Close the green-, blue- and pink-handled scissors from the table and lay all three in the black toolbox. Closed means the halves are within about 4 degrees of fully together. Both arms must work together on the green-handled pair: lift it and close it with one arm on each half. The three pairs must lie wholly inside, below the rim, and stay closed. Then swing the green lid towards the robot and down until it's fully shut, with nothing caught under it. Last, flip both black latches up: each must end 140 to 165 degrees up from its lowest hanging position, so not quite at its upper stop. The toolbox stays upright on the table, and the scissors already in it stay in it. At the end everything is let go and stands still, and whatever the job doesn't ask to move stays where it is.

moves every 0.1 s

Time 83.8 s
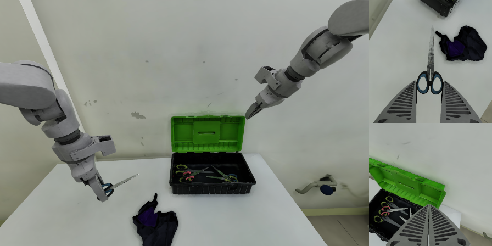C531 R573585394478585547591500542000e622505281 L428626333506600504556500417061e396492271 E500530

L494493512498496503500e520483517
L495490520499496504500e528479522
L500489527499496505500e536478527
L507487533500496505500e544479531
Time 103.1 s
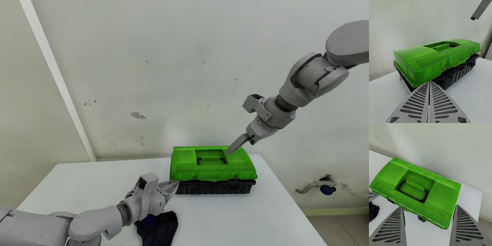C531 R558602362480591535589502546118e627507274 L496637350557541571577501437000e391540284 E500530

R502500501 L497498491
R502500501 L499504493501501501500
L502510495503502503500
L504514495504502504500
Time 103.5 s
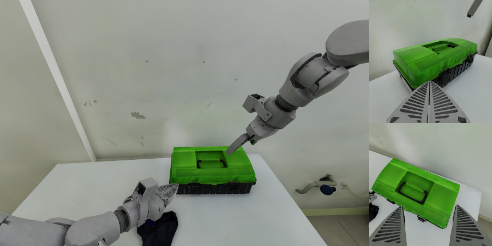C531 R558602362480591535589501546118e627507274 L495639347557541571576505436000e391542284 E500530

L506513494503502503500
L505511494502502502500e504510504
L505508497503503502500e504509503
L505510498504503504500
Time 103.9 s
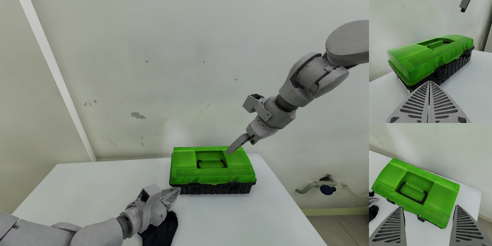C531 R558602362480591535589501546118e627507274 L497643346558539571574511433000e393545287 E500530

L506509499504503504500
L507508497503503503500
L505507498503503503500
L505506499503502503500
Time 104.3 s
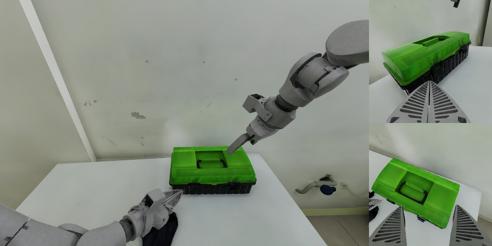C531 R558602362481591535589501546118e627507274 L500646346559539571570518431000e396548290 E500530

L504504500503502502500e501507499
L504504499502502502500e499507497
L501507498501501503500
L503505499502501502500
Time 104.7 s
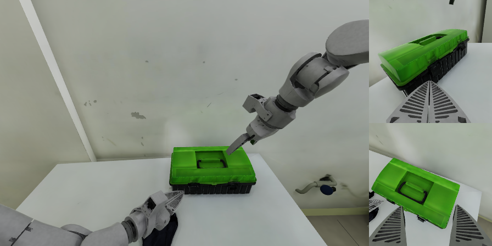C531 R558602362481591535589501546118e627507274 L501647345560538571568523430000e396550290 E500530

L504503500502501501500
L503504499502501501500
L503502499502502502500
L503503500e498504496
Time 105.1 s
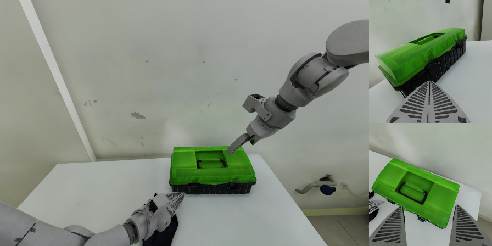C531 R558602362481591535589501546118e627507274 L502648346560538570566526430000e397551291 E500530

L503502500501501501500e497505495
L501504497501500501500
L502503498501501501500
L502502500
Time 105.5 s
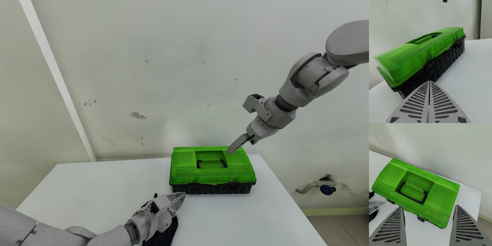C531 R558602362481591535589501546118e627507274 L502649345560538570565528429000e397553290 E500530

L502502500501501501500
L503501500502501501500
L503501500e498505496
L503502500501501501500e497505495
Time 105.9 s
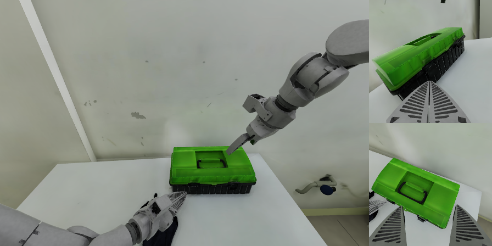C531 R558602362481591535589501546118e627507274 L504649346561536571564530429000e397553290 E500530

L501505497500501502500
L501503499
hold
hold
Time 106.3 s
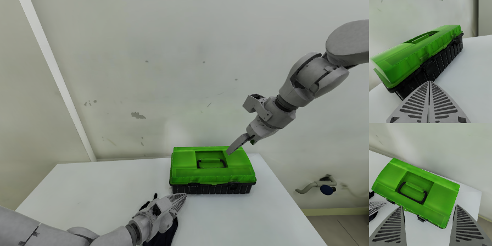C531 R558602362481591535589501546118e627507274 L504651345561538570563531429000e397554290 E500530

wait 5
L504501504
L507503507
L508505507500500500500
L507506506
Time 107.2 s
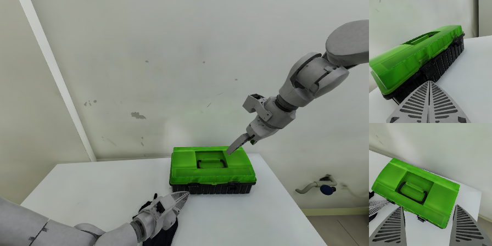C531 R558602362481591535589501546118e627507274 L506651347561537570563532429000e399555292 E500530

L505505504
L504504504e501507499
L504504505e501508498
L502506502
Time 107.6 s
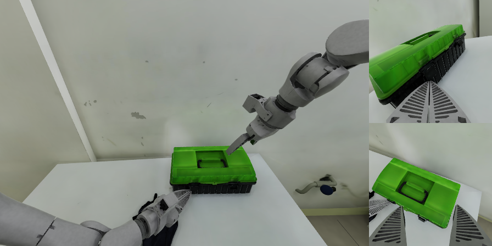C531 R558602362481591535589501546118e627507274 L509652350561536570563532429000e400557292 E500530

L501504500
L500501499
L500499499
L500498499
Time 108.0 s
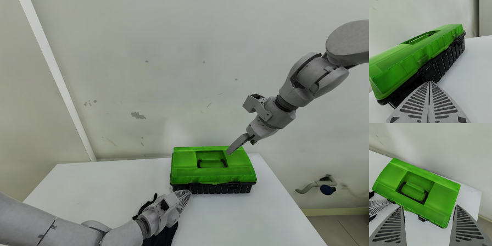C531 R558602362481591535589501546118e627507274 L509652350561537570563532429000e400557292 E500530

L499498498e495502494
L499498497e494502493
L499498495
L500498495
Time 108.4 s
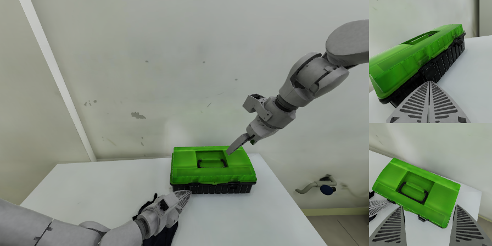C531 R558602362481591535589501546118e627507274 L508652349561537570563532429000e399557290 E500530

L501498496
L501498496
L501498495
L501498496
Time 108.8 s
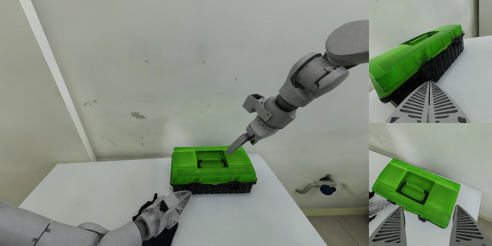C531 R558602362481591535589501546118e627507274 L508651348561537570563532429000e398557290 E500530

L501498496
L500498496e496504493
L500498496e495504492
L500499496
